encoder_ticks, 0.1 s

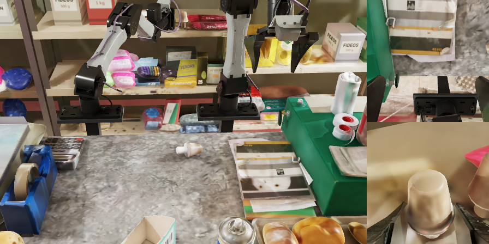R joints 157 157 116 46 0 3, -677 51 99, -92 39 8, 38 92 -4, 43. L joints 10 85 110 -88 4 10, 270 272 316, 45 1 -89, -2 -100 -2, 87. Camera 1034 5 700, -82 6 -57, 6 100 2
3837,3837,3365,2575,2049,2078,43,2164,3015,3295,1047,2095,2166,87

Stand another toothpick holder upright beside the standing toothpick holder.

3837,3837,3365,2574,2049,2078,32,2164,3015,3295,1047,2095,2166,87
